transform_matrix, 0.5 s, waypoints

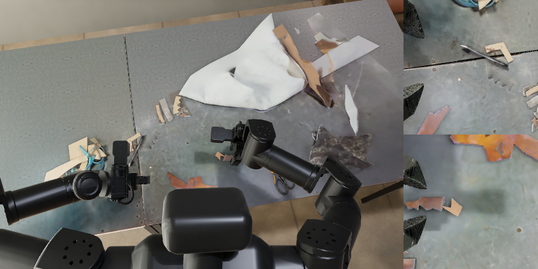R 423 -124 47, 1 17 -98, 100 -7 0, 43. L 314 245 110, 30 0 -95, 0 -100 0, 70. Camera 1 2 1297, 38 -1 -93, -1 -100 0
right matrix: 0.070 0.998 0.011 0.423 0.982 -0.071 0.173 -0.124 0.173 -0.001 -0.985 0.047; gripper: 0.043
left matrix: 0.954 0.004 0.300 0.314 0.003 -1.000 0.004 0.245 0.300 -0.003 -0.954 0.110; gripper: 0.070

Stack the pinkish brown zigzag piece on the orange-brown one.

right matrix: 0.054 0.999 0.008 0.423 0.983 -0.054 0.174 -0.121 0.174 -0.002 -0.985 0.013; gripper: 0.044
left matrix: 0.954 0.005 0.299 0.314 0.003 -1.000 0.005 0.244 0.299 -0.004 -0.954 0.110
